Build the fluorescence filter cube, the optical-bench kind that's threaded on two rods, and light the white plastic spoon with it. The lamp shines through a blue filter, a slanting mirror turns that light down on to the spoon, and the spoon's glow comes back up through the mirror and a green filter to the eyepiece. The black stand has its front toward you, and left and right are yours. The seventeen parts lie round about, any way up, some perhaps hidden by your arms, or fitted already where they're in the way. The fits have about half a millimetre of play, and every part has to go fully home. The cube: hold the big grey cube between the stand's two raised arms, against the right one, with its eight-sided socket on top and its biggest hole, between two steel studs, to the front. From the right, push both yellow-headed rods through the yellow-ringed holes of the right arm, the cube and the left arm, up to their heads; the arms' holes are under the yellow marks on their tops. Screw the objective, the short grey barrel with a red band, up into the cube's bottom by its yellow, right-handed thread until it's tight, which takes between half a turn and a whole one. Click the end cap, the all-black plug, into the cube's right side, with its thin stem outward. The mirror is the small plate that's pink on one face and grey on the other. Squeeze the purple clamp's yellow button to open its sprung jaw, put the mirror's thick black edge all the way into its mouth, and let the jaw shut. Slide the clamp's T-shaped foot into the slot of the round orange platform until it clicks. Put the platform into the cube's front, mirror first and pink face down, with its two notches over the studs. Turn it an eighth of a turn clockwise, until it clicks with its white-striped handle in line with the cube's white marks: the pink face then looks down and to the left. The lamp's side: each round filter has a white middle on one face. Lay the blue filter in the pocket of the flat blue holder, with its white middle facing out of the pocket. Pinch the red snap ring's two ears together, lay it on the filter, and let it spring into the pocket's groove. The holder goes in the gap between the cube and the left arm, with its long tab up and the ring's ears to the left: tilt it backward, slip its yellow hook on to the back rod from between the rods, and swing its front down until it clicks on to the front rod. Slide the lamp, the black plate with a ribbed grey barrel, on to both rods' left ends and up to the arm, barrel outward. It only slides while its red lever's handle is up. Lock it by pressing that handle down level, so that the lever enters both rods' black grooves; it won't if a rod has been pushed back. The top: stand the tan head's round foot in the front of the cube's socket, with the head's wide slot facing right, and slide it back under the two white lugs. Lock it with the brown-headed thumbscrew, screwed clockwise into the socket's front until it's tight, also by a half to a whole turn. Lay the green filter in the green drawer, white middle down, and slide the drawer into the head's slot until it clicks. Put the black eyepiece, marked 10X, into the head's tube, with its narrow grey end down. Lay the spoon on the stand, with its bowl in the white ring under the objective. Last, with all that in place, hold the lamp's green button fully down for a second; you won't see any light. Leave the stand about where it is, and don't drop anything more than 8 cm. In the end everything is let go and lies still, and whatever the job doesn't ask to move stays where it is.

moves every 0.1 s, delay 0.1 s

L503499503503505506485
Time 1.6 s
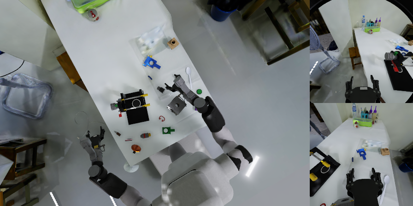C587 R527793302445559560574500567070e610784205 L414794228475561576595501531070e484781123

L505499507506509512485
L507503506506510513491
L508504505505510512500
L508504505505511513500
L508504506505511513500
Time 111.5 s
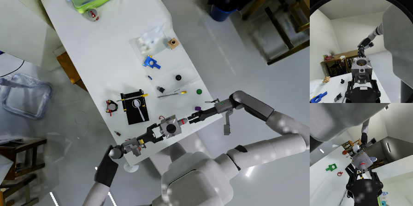C587 R548760243408511464472415544043e660710226 L515766229591510541539519410056e430725134

R483520515490502497488 L490496506505506510490
R483520514490502496500 L489496506505506510490
R480522519487503496500 L488497505505507512490
R484520515490501497500 L489496507505505510490
R484521515490501496500 L490496506505506510490
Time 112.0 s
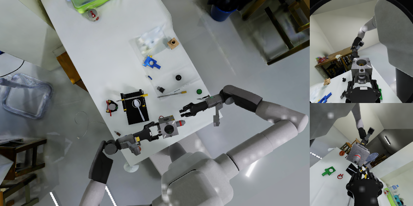C587 R538768251406507466472428563028e653715242 L510765231592524532524532408056e429721137

R480522519487503496500 L489497505505508512490
R483520515491502496500 L490495507504506509490
R483521514491501496500 L489496507505505509490
R479522519487503496500 L488497505505507512490
R483520514490502497500 L490495506505506510490
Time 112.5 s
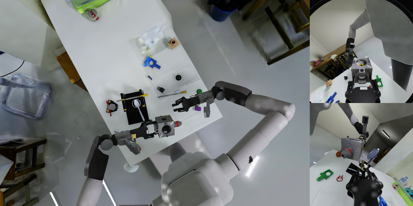C587 R528775259405504469473445579028e644721253 L505765233590538523506541409056e429718142

R484520514491501497500 L490495507505506510490
R480522518487502496500e478519514 L488497505505507512490
R483519514490501496500e483518509 L490495506505505509490
R483519514490502497500 L490495506505506509490
R480522519488503497500 L487497506505508512490
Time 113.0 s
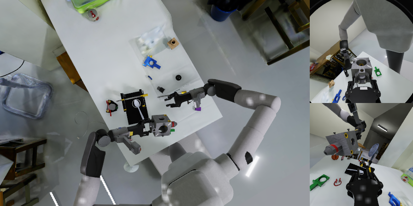C587 R519783267404501473474464590028e633728260 L500764234584552516487548413056e428715146

R482520514491501497500 L490495507504506510490
R482521513490501496500 L490495507505505509490
R479522518487503496500 L488497506505507511490
R483519513491502497500e483518502 L490496506504506510490
R483520513491501496500e484520500 L490495507505506510490
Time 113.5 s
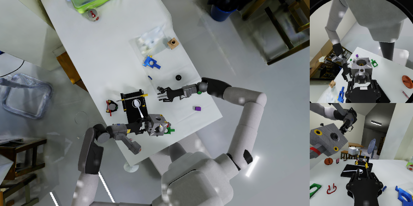C587 R508791275403499477478485596028e621736265 L495763236574566511467549419056e429711151

R480520520487503496500 L488496506506507512490
R482517515490502497500 L490495506505505509490e503480508
R492510506496500499500 L489494506505507510490e504476509
R499505502 L484497506505508514490
R501503502 L483496508506509516490
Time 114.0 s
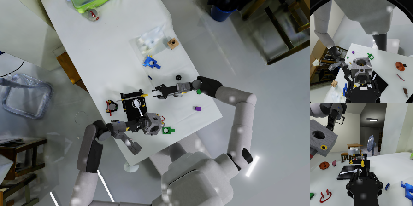C587 R501797281402499480480501598028e614743265 L490762239562578508448548429056e430703155

R501502502 L484495507507509516490
R501502502 L485493508507510515490e507475508
R501502501 L486493508507510515490e508472508
R501501501 L483495508506509516490
L484495507506509515490
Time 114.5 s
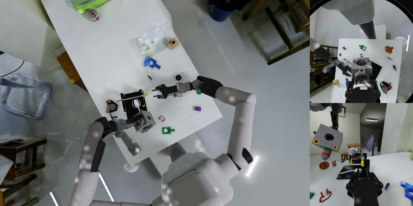C587 R501798281402499480480501598028e614743265 L481760242539592509425538446056e433694160

L484496507507509515490
L485495508507510515490e509477502
L488496512506510515490e511476507
L485499515506509517490
Re504503497 L491506524506508514490
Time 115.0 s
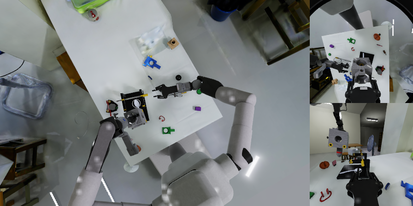C587 R501798281402499480480501598028e614743265 L473760246515598515409519464056e437686163

Re504503497 L496510530505508512490
L499510526504506509490e511497523
R502502499 L500509522503504506490e510496518
R501502499 L498508519502503505490
L498507517501502504490
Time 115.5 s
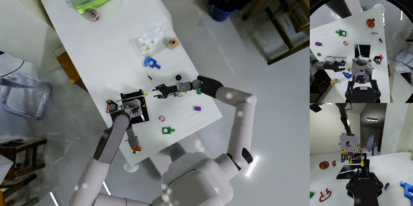C587 R501798281402499480480501598028e615744264 L472764258500598522403505476056e441685172

L499506514501501503490
L500504512502501502490
L500503510
L499502508501500502490
L499501508
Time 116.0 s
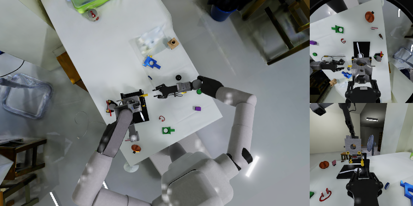C587 R501798281402499480480501598028e615744264 L472767264497597523402502479056e443687177

L499502508501501502490
L498502509
L499501506501500501490
L499499504
L499499502
